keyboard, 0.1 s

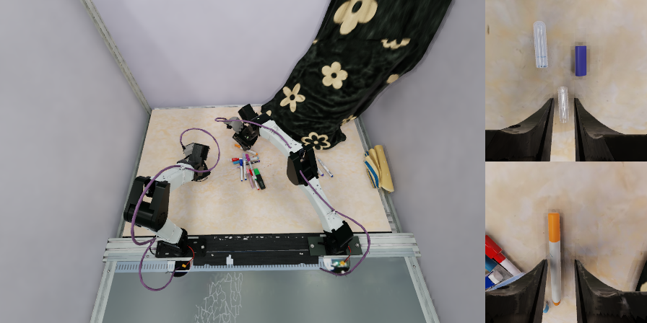R -16 938 632, -42 88 22, 48 1 87, 33. L -225 945 484, -20 83 52, 90 -6 43, 23. Camera 963, -3 87 50, 100 3 0

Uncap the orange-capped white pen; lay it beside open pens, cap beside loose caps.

R> f2 s1 x1
